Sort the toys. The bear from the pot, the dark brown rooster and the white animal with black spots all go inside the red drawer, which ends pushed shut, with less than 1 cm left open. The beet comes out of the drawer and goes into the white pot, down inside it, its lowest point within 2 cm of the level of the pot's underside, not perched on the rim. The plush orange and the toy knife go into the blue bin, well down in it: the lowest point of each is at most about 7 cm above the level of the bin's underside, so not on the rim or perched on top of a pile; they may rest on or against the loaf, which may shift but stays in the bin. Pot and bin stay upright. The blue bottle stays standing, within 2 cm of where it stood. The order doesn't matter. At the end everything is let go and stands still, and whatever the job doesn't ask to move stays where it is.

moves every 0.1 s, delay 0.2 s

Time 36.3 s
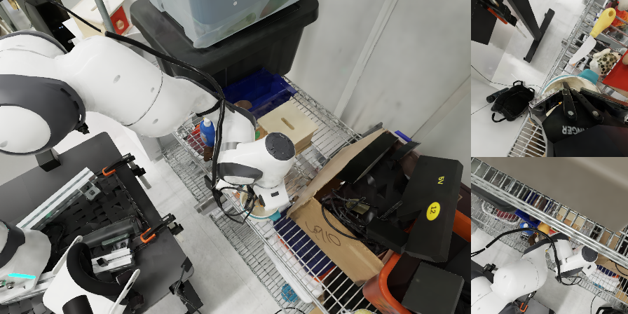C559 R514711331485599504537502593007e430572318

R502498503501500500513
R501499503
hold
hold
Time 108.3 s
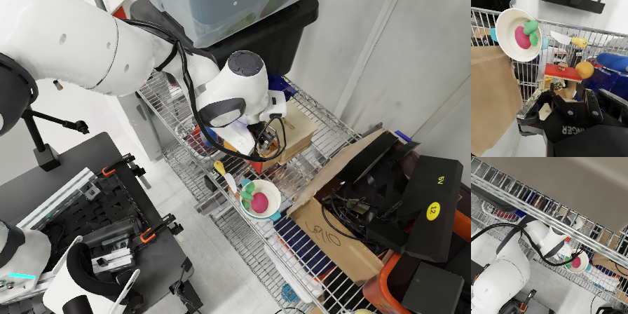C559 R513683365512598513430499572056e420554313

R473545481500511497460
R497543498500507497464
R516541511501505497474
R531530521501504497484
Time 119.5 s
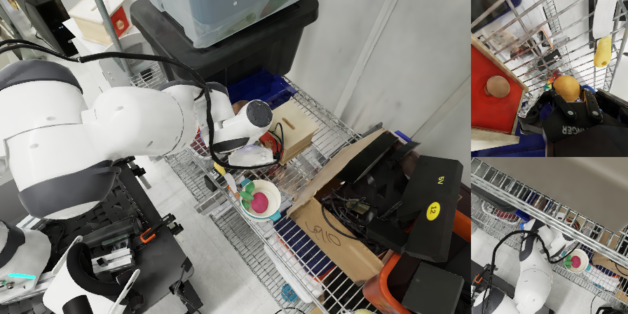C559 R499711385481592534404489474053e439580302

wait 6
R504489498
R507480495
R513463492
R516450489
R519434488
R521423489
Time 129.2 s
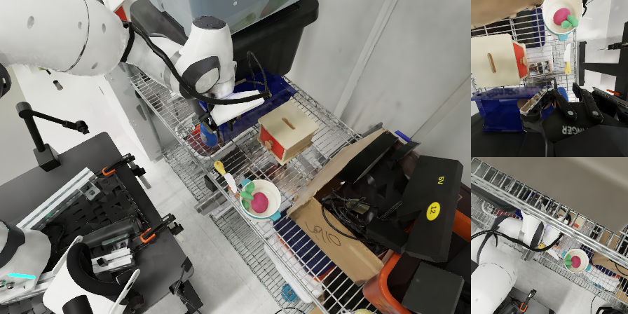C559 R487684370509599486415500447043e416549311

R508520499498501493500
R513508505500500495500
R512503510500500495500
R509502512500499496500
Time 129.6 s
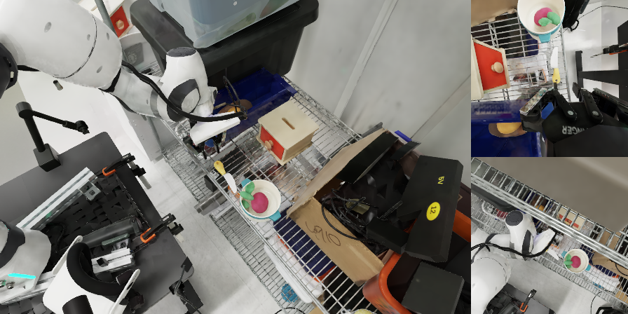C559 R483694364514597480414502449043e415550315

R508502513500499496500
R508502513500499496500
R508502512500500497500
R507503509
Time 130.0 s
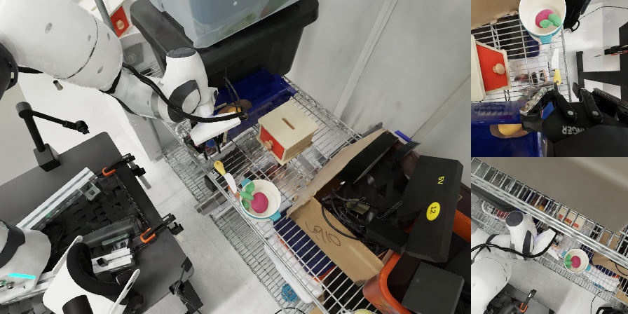C559 R484694365516597480414503448043e415551316

R506504505
R505504502
R503502500
hold
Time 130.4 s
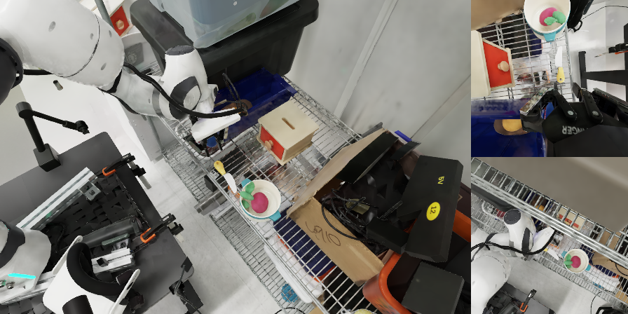C559 R485695367517596480414505448043e415552317

hold
R498498499
R498498499
R498498498
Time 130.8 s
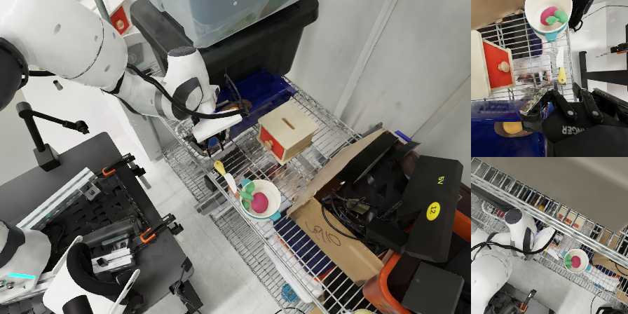C559 R486695367517596480414505449043e416552317

R498498498
R498498498
R498498498
R498498498
R498498498
R498498499
R498498499
R498498499
R498498499
R498499500
R498500500
R498500500
R498500500
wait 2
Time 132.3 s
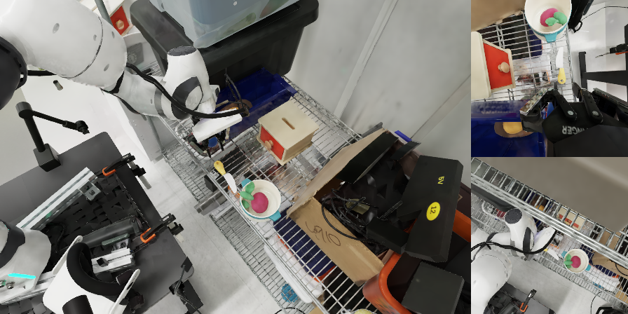C559 R486695367517596480414505449043e416552317

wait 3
R501509498502500501500
R503518496503500502500
R505528494504500502500
R508536495505500502500
R509538496505500502500
R509531498504499502500
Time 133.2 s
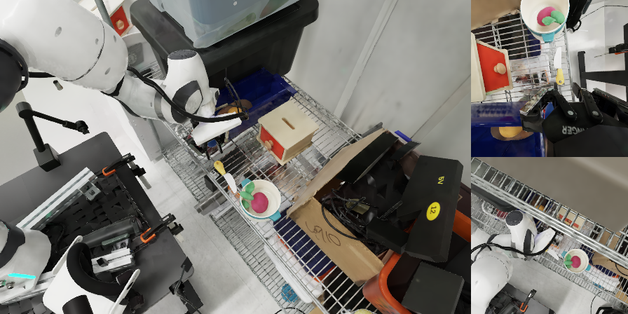C559 R485698365515597481414504450043e417553317

R511527500503498501500
R513523502502498500500
R514521504502498499500
R514521504502498499500
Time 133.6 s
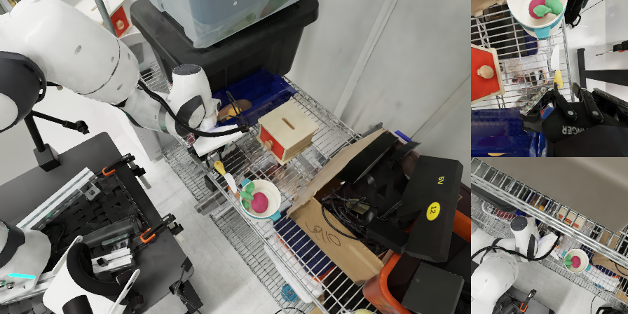C559 R485705363513598482413502450043e420557316

R514518504502498498500
R514517504502498498500
R514517504502498498500
R514517504
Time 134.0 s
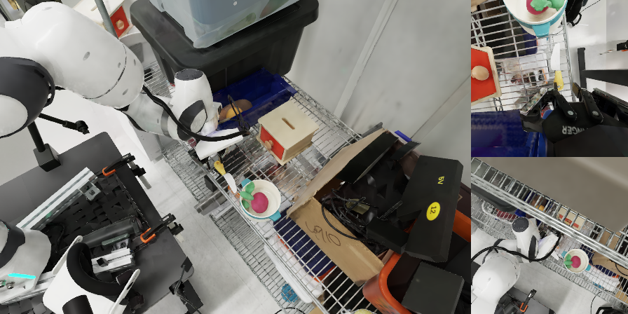C559 R485708362512598483413502450043e422559317

R514516504
R514516504
R513514504
R513513504
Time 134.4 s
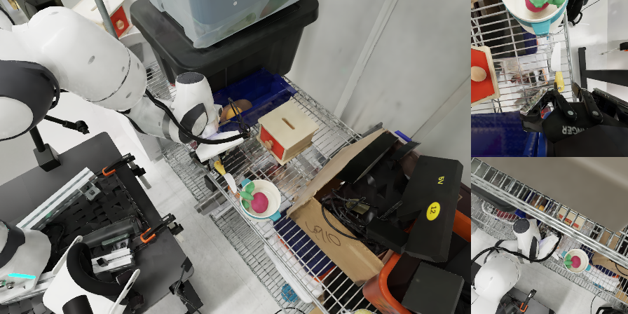C559 R485710362512598483413502450043e423560317

R513512504
R512511504
R512511504501498498460
R512510504501498498460
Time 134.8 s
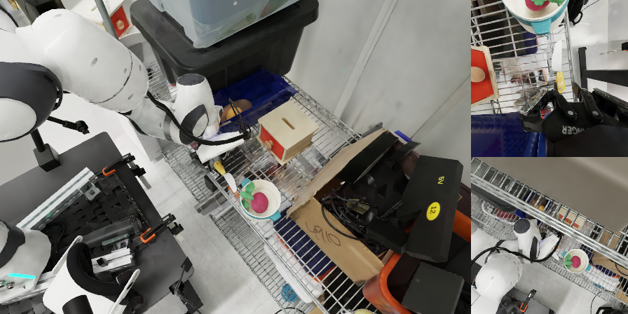C559 R486711362512598483413503450043e423561317

R510510503500499498460
R507507503500499499470
R503507502500500500472
R500507501500500500472
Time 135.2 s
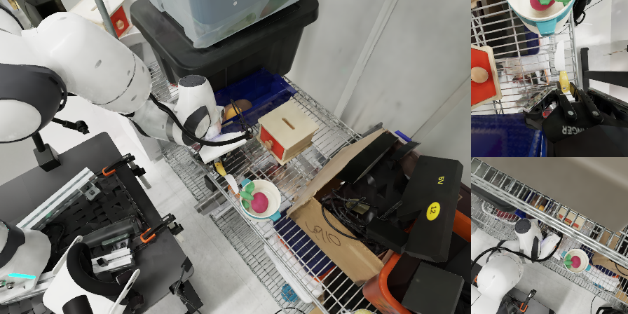C559 R489711363515598484414505449028e424562318

R499507500500500501472
R498506500
R498506500
R498506499
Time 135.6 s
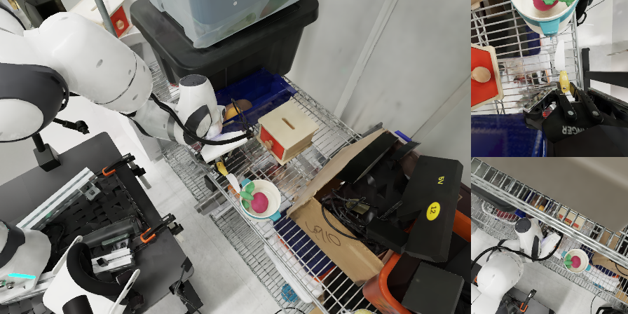C559 R489712363515598484414505449028e424562319

R497506499
R497506499
R497506499
R497506499
R497506499
R497506499
R497506499
R497506499
R497506499
R499506499500500501514
R501506499500500501509
R501506499500500501509
R501504499
hold
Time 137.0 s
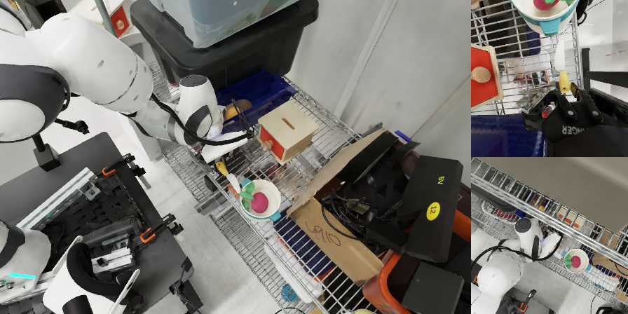C559 R489713363515598484414504449036e424563319

hold
hold
hold
hold
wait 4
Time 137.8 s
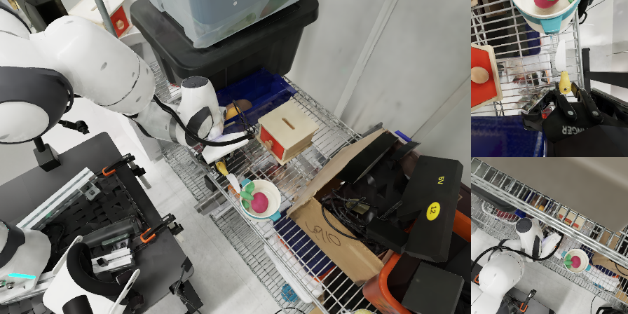C559 R490713363515598484414505449036e425564319

hold
hold
R498499501
R498499501
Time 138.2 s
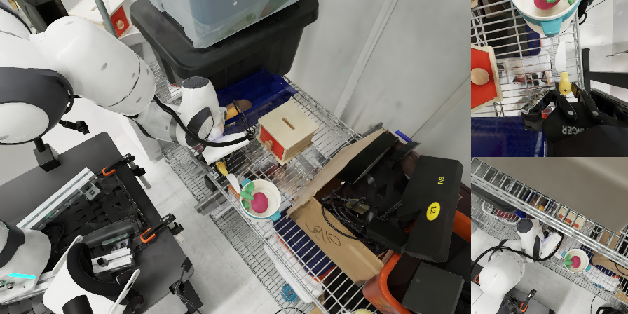C559 R490713363515598484414504449036e425564319

R498499501500500500463
R498499501500500500463
R498500501500500501466
R498500500500501501471
R498500500500501500471
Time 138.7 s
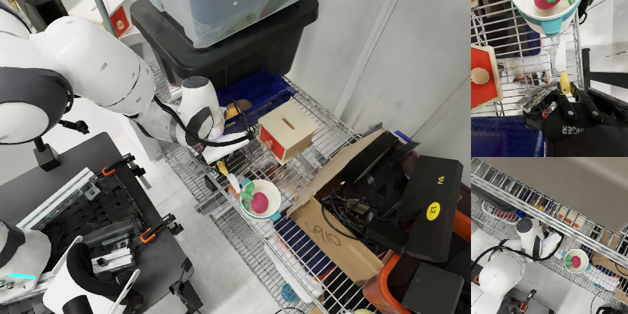C559 R490713363515598484414505449029e425564319

R498500499500500500471
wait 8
R499495499
R499490499
R495477500
R492464501
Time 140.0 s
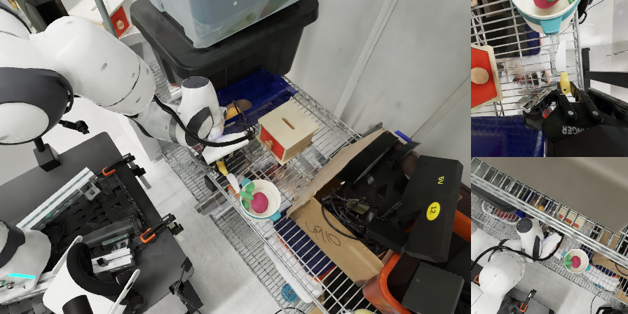C559 R490713363514598484414504449029e424563318

R489443503
R487427504
R487414508505501503490
R488408512510501505490
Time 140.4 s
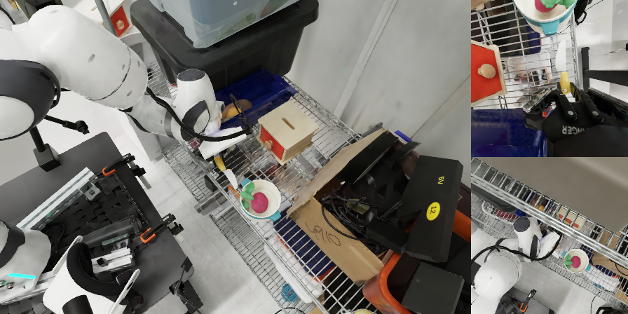C559 R487703366515598485414505449029e420556315

R492410516519502510490
R496415519525502512490
R502426523530502514490
R506435527531502515490
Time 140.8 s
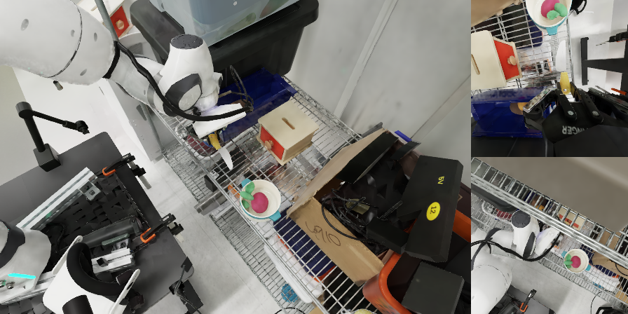C559 R484678374505600503412506452029e413545306

R510445534533502515490
R515450542534501515490
R523456552535501516490
R530460561536501516490
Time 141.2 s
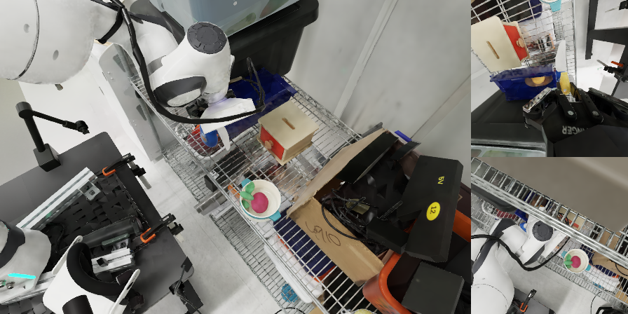C559 R485660382491593535409507458029e412541296

R541469571536502516490
R549477577537502516490
R557489578529501513490
R563498577521500509490
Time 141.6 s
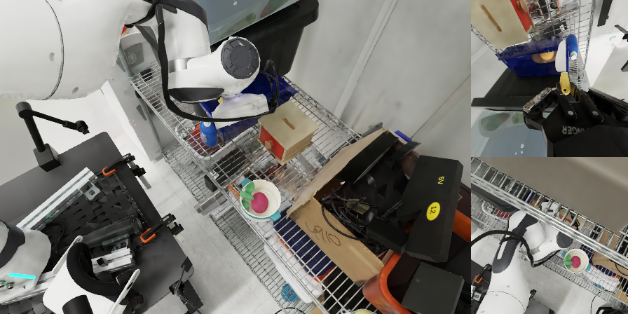C559 R492650398480575563407507463029e421549292

R563505568513500505490
R559511560507500503490
R549513544502500502490
R541512531
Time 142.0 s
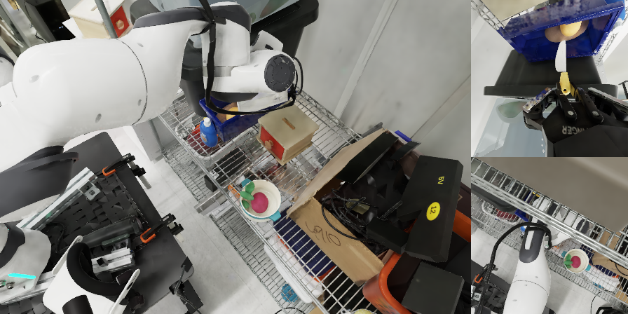C559 R506649418476561575407507465029e434567297

R530514518
R522516509
R515522505
R511528504497500500490
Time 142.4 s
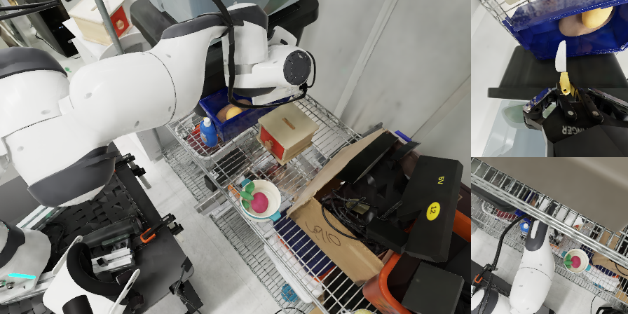C559 R513652426476560576407507465029e438580305

R508536505496500499490
R507542506496500497490
R507546508495501496490
R508549508495502494490
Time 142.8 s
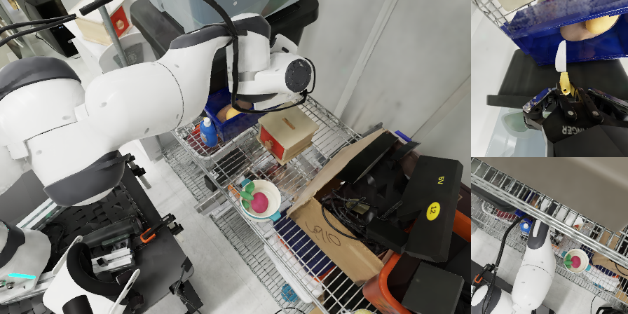C559 R513661427475560576407505465029e439585308

R508549508494502493490
R508549507494501492490
R508545506494500493490
R509541505495500493490
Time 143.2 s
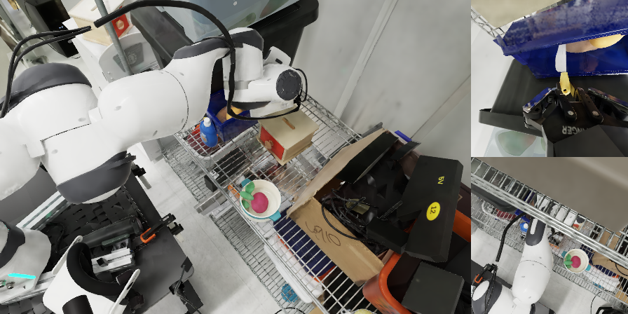C559 R512674429478564573406506466028e439591311

R510534503496500494490
R511529502496500494490
R511522501497500495490
R511517501497500496490
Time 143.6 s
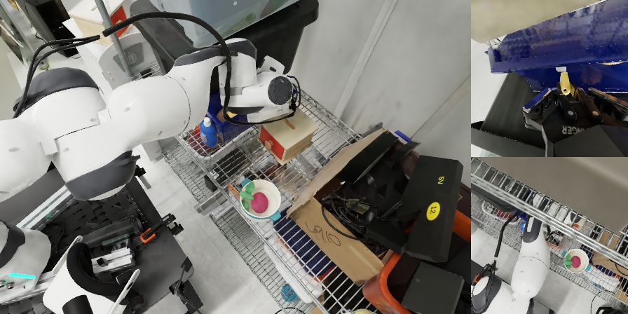C559 R511684430480567571406508466028e439595314

R510512501498500496490
R510509501498500496490
R509507500498500496514
R509506500498500496512
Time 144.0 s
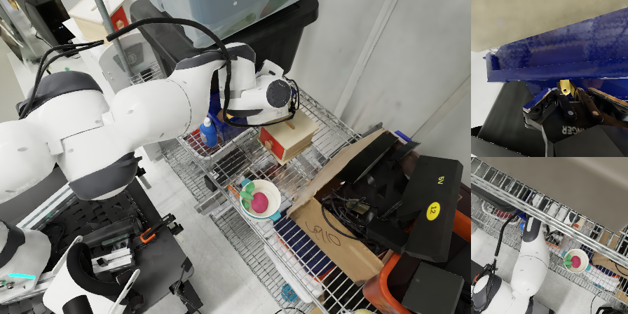C559 R512687431481568571406508467028e439598315

R508506500498499496512
R508506500498499497506
R507505500498499497500
R505504500
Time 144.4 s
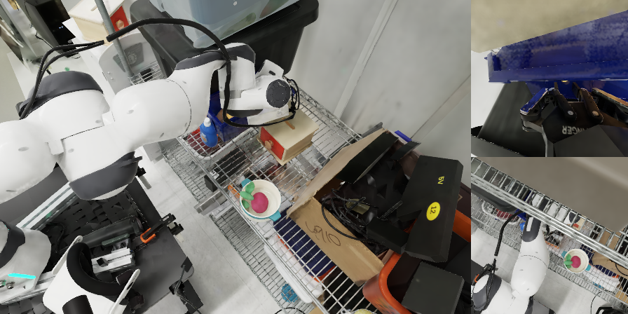C559 R513688431482568571406510467041e439598316

R503502500
hold
hold
R499499499
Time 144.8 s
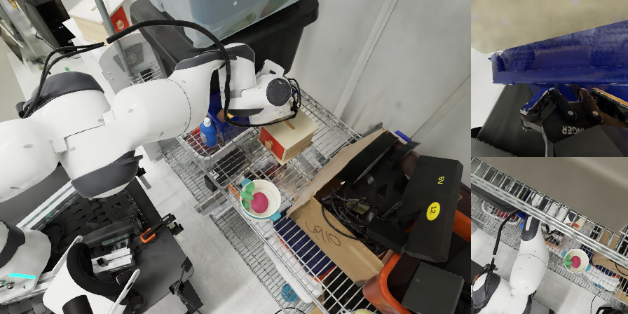C559 R514689431484570570407512466041e438600317

R498499499
R497499499
R498500499
R498500499
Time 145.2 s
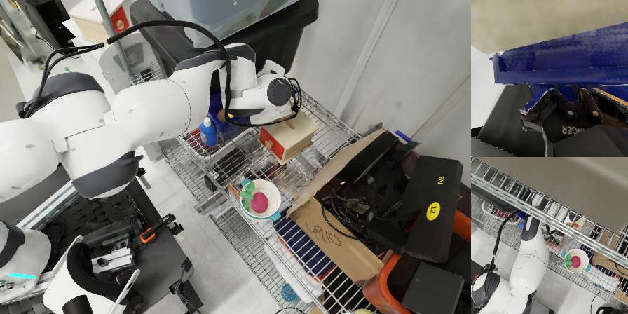C559 R514689431483570570407512466041e438600317

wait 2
R499494498
R499488497
R498476495
R498465494
R495456492
R492451490
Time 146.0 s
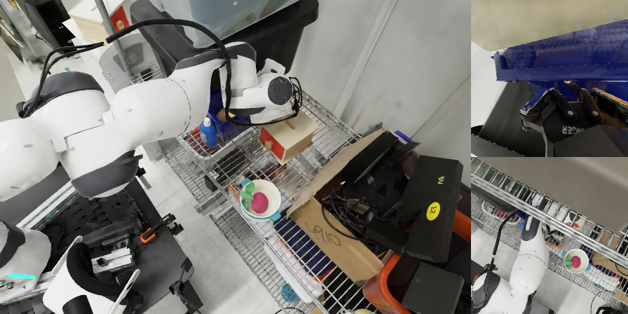C559 R516686431484570570407513466041e438598316

R485458479499501502500
R479466468498501502500
R469476448493502502500
R462481432488503501500
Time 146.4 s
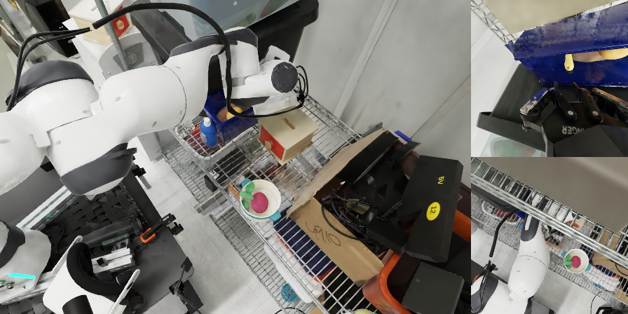C559 R516674428484570569407513465041e438588312

R455484421482504499500
R450485413478505497500
R448488407473506495540
R447490404471506494540
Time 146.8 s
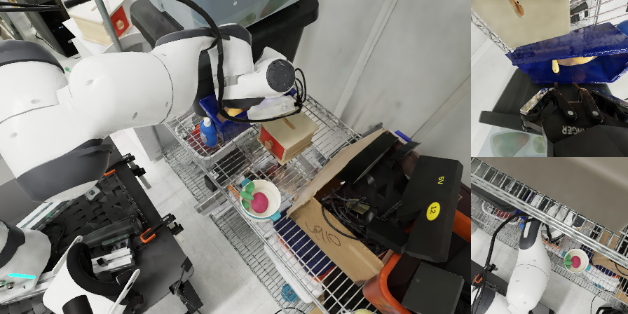C559 R509669410484578561407508465041e434570304

R447491403470506494540
R448491404471506493535
R450490406473506493525
R450490409476505493515
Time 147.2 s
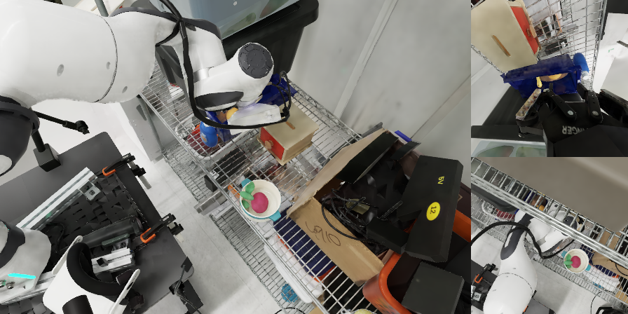C559 R498668385489592537406502466072e421551300

R452489414482504494506
R454488418487504495500
R461490432493503496500
R469492445496502496500
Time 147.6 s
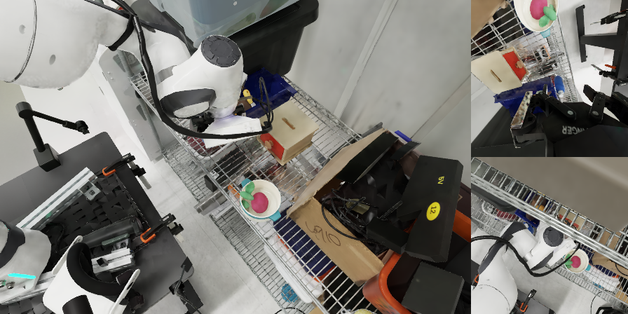C559 R487665361493598518405499469088e407538298

R478495465499500496500
R485498481500500497500
R490499492501500497500
R493500498502500497500
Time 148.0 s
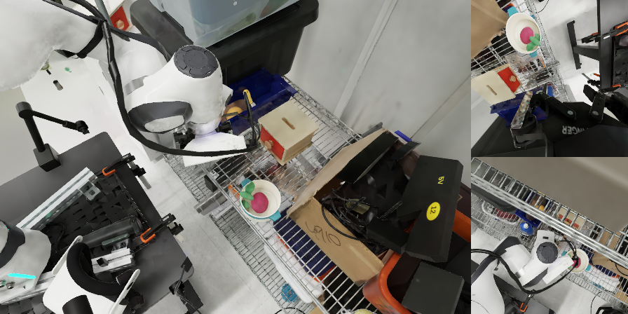C559 R481663348494599513404498471088e398532295

R494500499502500497500
R495500499502499498500
R495499499
R496499500
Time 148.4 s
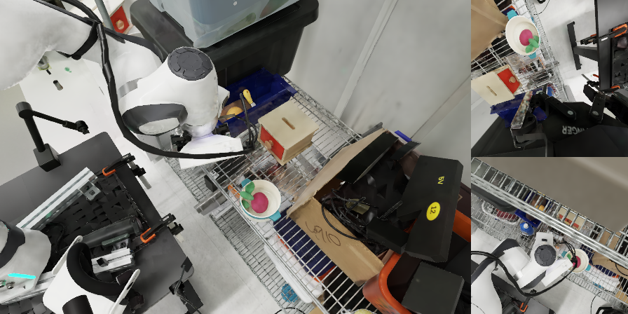C559 R480664347496599514404500471088e396532295

R498499500
hold
hold
hold
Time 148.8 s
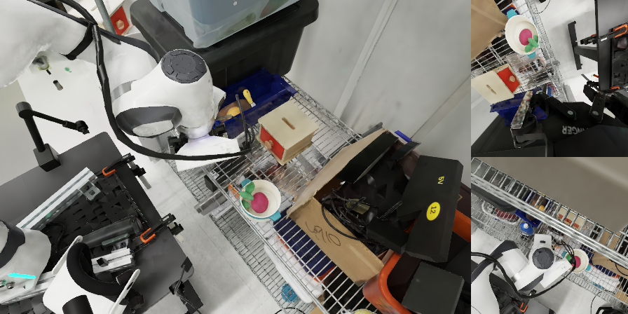C559 R479663347496599514404501470088e394531295

hold
hold
hold
hold
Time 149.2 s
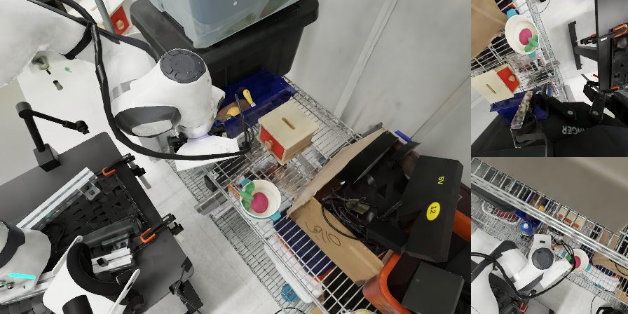C559 R479663347496599514405501470088e394531295

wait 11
R502499501
R501499501
hold
hold
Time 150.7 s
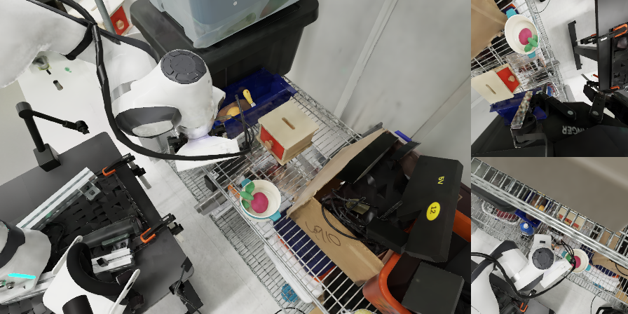C559 R479663347496599515405501470088e394531295

hold
hold
hold
hold
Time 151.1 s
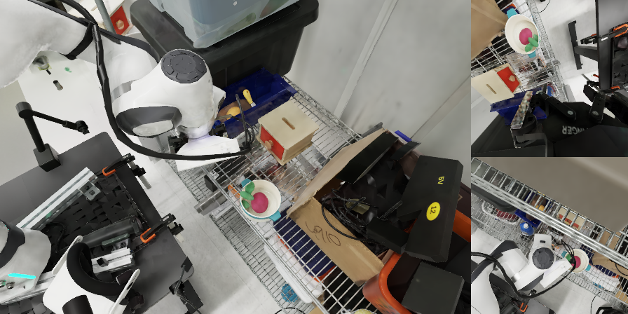C559 R479663347496599515405501470088e395531295

hold
hold
hold
hold
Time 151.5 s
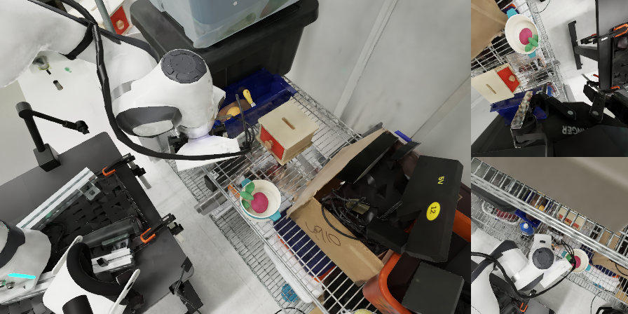C559 R479663347496599515405501470088e395531295

hold
hold
hold
hold
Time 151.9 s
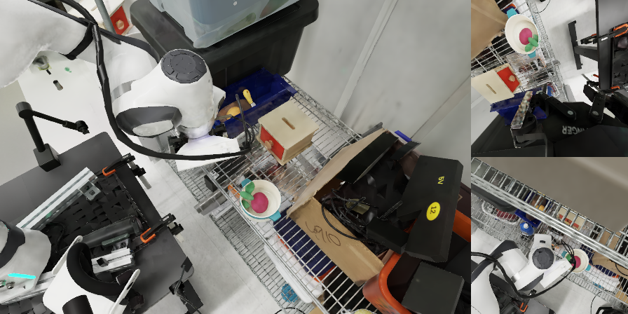C559 R479663347496599515405501470088e395531295

done
